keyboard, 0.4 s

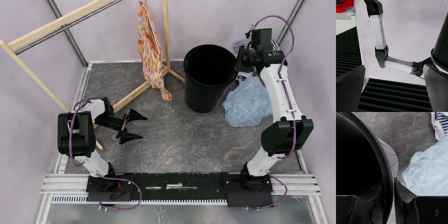R 269 681 611, -13 70 71, 97 24 -6, 11. L -143 790 377, 92 36 -18, 18 4 98, 84. Camera 963, -3 87 50, 100 4 0

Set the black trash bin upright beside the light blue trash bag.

R> d2 f12 s1 x11
